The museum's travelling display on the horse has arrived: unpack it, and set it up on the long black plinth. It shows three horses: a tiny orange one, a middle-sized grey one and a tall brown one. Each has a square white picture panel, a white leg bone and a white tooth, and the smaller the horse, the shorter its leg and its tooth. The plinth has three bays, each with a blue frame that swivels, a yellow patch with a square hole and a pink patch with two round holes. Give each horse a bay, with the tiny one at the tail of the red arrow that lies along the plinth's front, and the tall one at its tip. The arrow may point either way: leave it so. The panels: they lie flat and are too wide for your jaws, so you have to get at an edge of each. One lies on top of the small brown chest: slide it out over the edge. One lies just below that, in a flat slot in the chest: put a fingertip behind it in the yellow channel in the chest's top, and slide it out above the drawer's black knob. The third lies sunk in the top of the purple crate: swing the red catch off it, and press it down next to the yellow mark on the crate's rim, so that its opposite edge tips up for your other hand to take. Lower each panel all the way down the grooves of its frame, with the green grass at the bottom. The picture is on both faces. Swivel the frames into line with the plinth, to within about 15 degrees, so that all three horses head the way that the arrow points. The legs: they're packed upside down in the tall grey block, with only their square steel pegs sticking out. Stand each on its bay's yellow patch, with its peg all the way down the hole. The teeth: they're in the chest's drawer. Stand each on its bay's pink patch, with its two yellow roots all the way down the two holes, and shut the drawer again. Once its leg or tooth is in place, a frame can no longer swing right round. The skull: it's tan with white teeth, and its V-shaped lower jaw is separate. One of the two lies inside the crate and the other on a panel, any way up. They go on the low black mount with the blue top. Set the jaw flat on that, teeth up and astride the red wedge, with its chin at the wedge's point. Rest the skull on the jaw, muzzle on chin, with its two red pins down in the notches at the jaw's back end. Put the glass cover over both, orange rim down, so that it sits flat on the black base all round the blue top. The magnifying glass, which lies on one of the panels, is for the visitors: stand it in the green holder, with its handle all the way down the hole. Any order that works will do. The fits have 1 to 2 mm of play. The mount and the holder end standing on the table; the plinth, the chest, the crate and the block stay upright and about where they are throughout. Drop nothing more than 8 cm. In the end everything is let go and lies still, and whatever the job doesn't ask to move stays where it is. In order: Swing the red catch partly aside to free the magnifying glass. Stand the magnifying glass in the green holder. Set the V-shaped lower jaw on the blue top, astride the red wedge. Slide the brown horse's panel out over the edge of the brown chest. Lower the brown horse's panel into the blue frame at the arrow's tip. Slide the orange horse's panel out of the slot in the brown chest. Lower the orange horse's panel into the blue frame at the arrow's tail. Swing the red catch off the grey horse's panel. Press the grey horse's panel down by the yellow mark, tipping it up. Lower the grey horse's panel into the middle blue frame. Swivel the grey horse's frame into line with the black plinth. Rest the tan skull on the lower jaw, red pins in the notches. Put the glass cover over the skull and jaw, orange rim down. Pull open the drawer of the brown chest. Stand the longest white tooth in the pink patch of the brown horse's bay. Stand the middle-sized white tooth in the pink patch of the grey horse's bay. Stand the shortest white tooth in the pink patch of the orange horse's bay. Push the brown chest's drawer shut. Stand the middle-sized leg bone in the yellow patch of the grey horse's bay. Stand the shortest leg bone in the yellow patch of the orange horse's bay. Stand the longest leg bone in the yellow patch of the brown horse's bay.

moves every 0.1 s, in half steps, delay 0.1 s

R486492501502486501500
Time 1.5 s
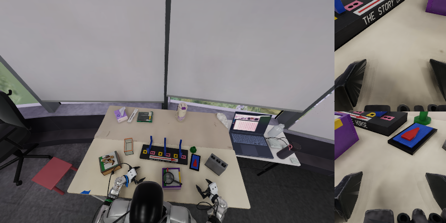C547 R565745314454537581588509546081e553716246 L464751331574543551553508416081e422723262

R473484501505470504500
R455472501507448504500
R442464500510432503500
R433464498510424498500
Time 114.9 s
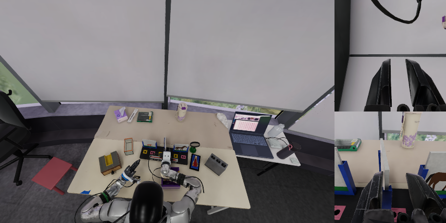C547 R508723364509513599600500491029e544708298 L464701333563450560511581557019e408707270

R537498506502540501500e473526501
R538498514501542498500 L503482505487498500500
R540496518501544498500 L507466514477498499500
R533498517500538497500 L512434526459498496500
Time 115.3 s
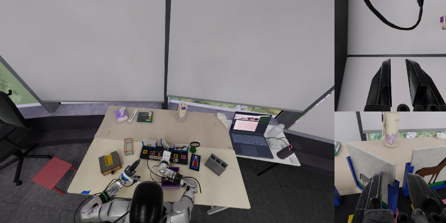C547 R511723365527513595596501472029e540711299 L464700333563452561510583555019e408707270

R527498518501532498500 L516416534447496494500
R521498515501526498500e465514504 L519416537433496493500
R518498513501524498500e465516501 L519428537427494490500
R517496511501520498500 L521460534418494491506
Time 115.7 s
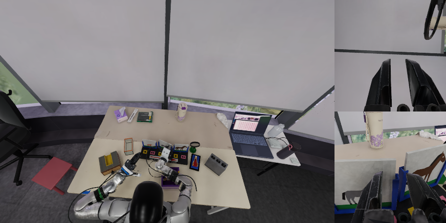C547 R514723368546514588588501453029e532712301 L467686340561475575510597524019e405695275

R517498511501518496500 L521492531411494493506
R511498509501516496500 L520538525407492495509
R508498509501516498500 L520570520403490496506
R495488490501510498500e478512495 L528602508405490498509
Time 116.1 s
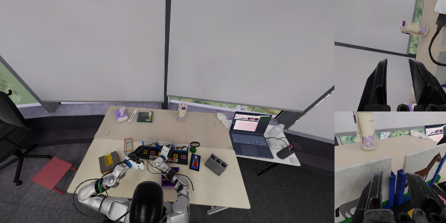C547 R516723369555514582583500444029e528714302 L472681345559509580516596478028e407689288

R483478470e483524483 L532614496411492500507
R489466457500482497500 L532620488418490501500
R500458453497462497500 L533616483425490502500
R516462456493442499500 L538610477433490501506e565532556
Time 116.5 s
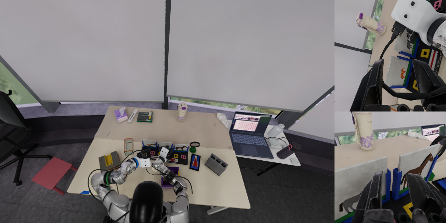C547 R516720365554514583584499446029e529716298 L481698342560546566518573434036e417691303

R517470462489428501500e618488435 L543604474439490501506e570538544
R520472464487422502500e620468421 L551600465442492500507
R519466466489422504500 L555596457445492503505
R521464466489422504500 L560592451448494503500
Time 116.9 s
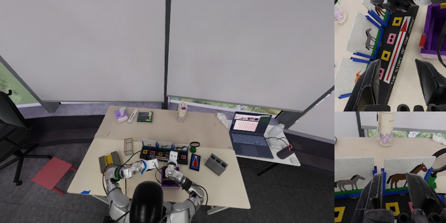C547 R523715358518520596598494483029e551711287 L491716336558566548522544413045e429699310

R520468464488422505500 L565592442448496500500
R524476465489422507500 L569586441452496501500
R529480466492424506500 L569584441455498501500e552532497
R536494470493428505500 L557566451465498501500e534512500
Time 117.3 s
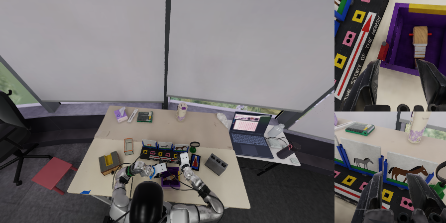C547 R528713351472530591595496531029e565696271 L503732325558577526524515404046e440707311

R539504473493432502500 L547552464473498501500
R539512478496448499500 L532526478486500498500
R537520481494460498500 L516508490
R523518488496480499500 L506500500e495484509
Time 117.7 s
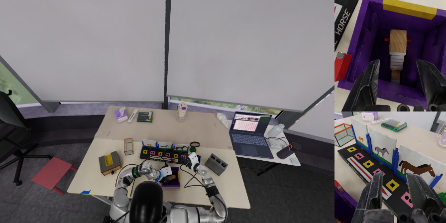C547 R533714347438532572576500565029e566690268 L510740319557580515525500403046e445709311

R518512494497494497500 L504498498e497484510
R511504496 L507498495
R510502498 L508496494
R510502498 L504498498
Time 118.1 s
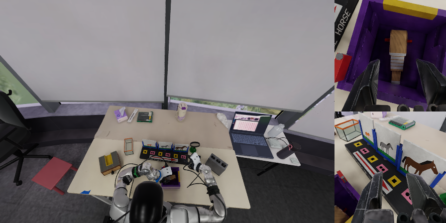C547 R534715346434533567571500570029e566692269 L510740319557580515525501403046e444708311

R508502499
R507500501
R504498501
hold
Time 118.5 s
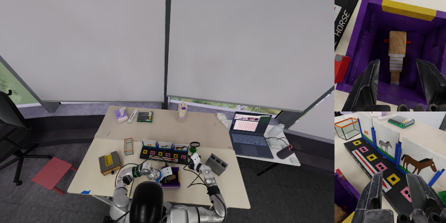C547 R535716345435534568572500570029e566691268 L510740319558580515525500403046e444708311

hold
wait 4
L512514505501506498500
L523530507504512498500
L531540513507510498500
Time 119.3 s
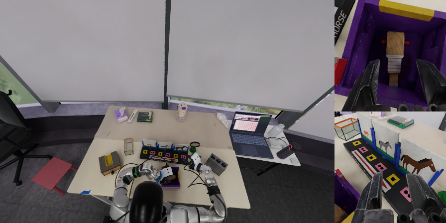C547 R535716345435534568572500569029e566691268 L511741319558580513523500403046e445708312

L535542511506506500500
L522528508
L510514506
L502502504501500498460
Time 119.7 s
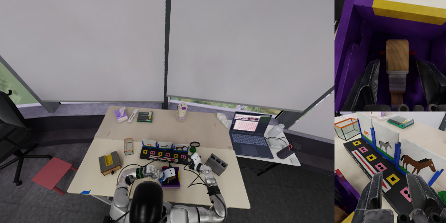C547 R535716345435534568572500569029e566691268 L516747320559580513519502402046e448709311

L500500503501500498460
L502498501501500498469
L502498501501500498475
L503498500501500498475
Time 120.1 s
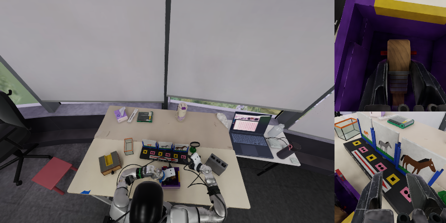C547 R535716345435534568572500569029e566691268 L516748320559580513519502402026e447709311

L501500498500500500475
L500476500
L501452498
R492498494497498513500 L500426497
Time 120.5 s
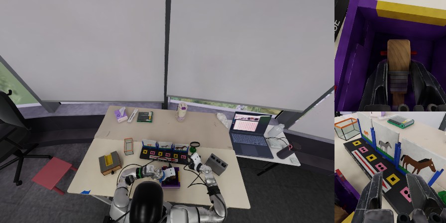C547 R535716345435534568572500569029e566691268 L516746321559580514519503402026e448708312

R485496487494498526500 L500414497
R468492478490498546500 L491414498511506496490e492446525
R458486472487498562500 L484418500522512493490e473440522
R452482467486498572500 L472434505543522487490
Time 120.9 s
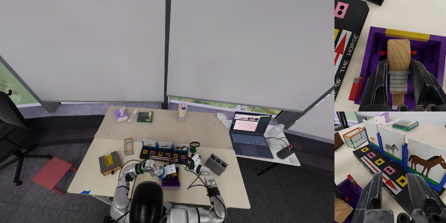C547 R532716342429525566570517569029e566693266 L515731322560578517518508402026e448702315

R450478466485500574500 L470446501555530484490
R450478466485504574512 L467452514569532480490
R450478466485508574512 L472452518573534478490
R450478466486512572515 L476458516576536478490
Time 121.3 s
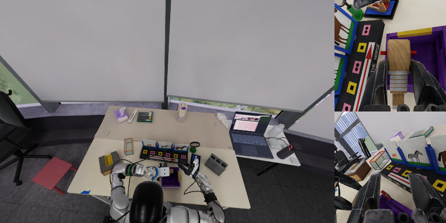C547 R524714336425499566556553564037e565700261 L508722324570564530504539408026e436696314

R449478464487514571510 L480460514576538478490
R450478463490518567506e453576444 L484466510578540480490
R449482462490520565500e438580440 L485472511578542480490
R455486467493516549500 L488476511581542479490
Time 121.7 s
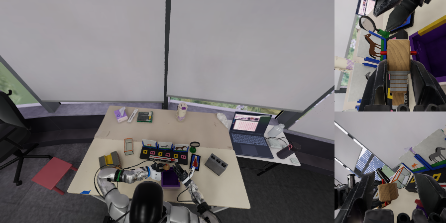C547 R516711330440474576533579553049e559710253 L503716328584538539496576435026e420692306

R462486473496510536500 L486480514579540481490
R472496481497504519500 L488482514579540481490
R479500487498500509500 L487486515578538482490
R484502491 L491488516577536481490
